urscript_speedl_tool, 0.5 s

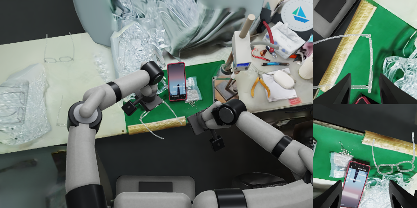R 149 1031 290, -11 97 23, -89 0 -45, 53. L -49 1104 373, -13 98 -13, -63 2 77, 32. Camera 1252, -1 94 33, 100 1 0

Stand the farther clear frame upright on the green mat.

speedl(in_tool([0.000, 0.000, 0.000, 0.00, 0.00, 0.00]), a=5) # right
rq_move(101) # right
speedl(in_tool([0.010, 0.000, -0.004, 0.00, 0.00, 0.00]), a=5) # left
rq_move(162) # left
